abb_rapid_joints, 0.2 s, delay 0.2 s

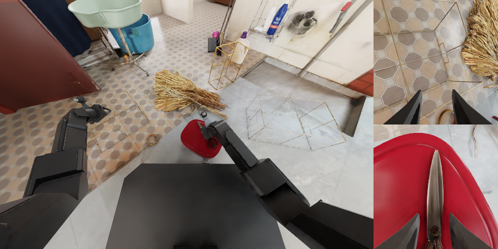R joints -9 12 31 -90 -15 0 66, 503 -82 178, 36 21 -91, 49 -87 0, 37. L joints 15 -32 15 63 52 -3 -52, 594 513 246, 69 -9 -72, 36 -82 45, 39. Torso joints 329. Base. Camera 218 26 754, 50 1 -87, 0 -100 -1
T_ROB_R: MoveAbsJ [-8.6,12.0,30.6,-89.5,-14.7,-0.3,66.1], vmax, fine, tool0;
T_ROB_R: g_MoveTo 37.1;
T_ROB_L: MoveAbsJ [14.7,-32.1,14.7,62.7,52.0,-2.8,-52.3], vmax, fine, tool0;
T_ROB_L: g_MoveTo 39.1;
Set_torso [329.2];
Set_base [0.0,0.0,0.0];

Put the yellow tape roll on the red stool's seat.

T_ROB_R: MoveAbsJ [-8.9,12.0,30.3,-92.9,-15.4,-0.3,71.4], vmax, fine, tool0;
T_ROB_R: g_MoveTo 38.1;
T_ROB_L: MoveAbsJ [13.1,-33.3,7.5,71.5,47.9,-1.7,-62.4], vmax, fine, tool0;
T_ROB_L: g_MoveTo 39.8;
